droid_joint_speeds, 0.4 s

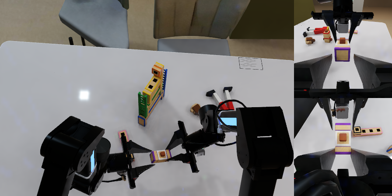R joints 4 122 63 -35 -44 78, 307 -101 133, -13 73 -67, 98 17 0, 31. L joints -25 139 38 78 52 -159, 294 -38 139, 18 -94 -30, -98 -18 -1, 46. Camera 6 -11 1023, 50 -2 -86, -4 -100 1

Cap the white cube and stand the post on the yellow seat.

[0.14, -0.33, 0.43, -0.58, 0.44, -0.12, 1.00, 0.11, -0.08, -0.12, -0.02, 0.10, 0.07, 0.44]
